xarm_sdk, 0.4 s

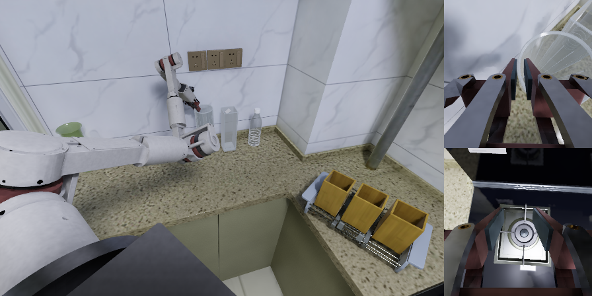R 656 -506 237, 48 -28 -83, -50 -87 0, 40. L 734 755 250, 61 10 -79, 18 -98 1, 9. Base. Head 41 37. Camera 94 36 728, 60 52 -60, 66 -76 0
right.set_servo_cartesian([656.3, -505.5, 236.5, 179.9, -34.1, -30.0])
right.set_gripper_position(438)
left.set_servo_cartesian([733.6, 754.5, 250.0, 179.6, -38.0, 10.4])
left.set_gripper_position(101)
base.move(0.0, 0.0, 0.0)
head.move(40.7, 37.2)

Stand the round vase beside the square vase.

right.set_servo_cartesian([656.4, -505.5, 236.5, 180.0, -34.1, -30.0])
right.set_gripper_position(446)
left.set_servo_cartesian([732.6, 753.1, 228.1, 179.5, -38.0, 10.4])
left.set_gripper_position(0)
head.move(40.6, 37.1)
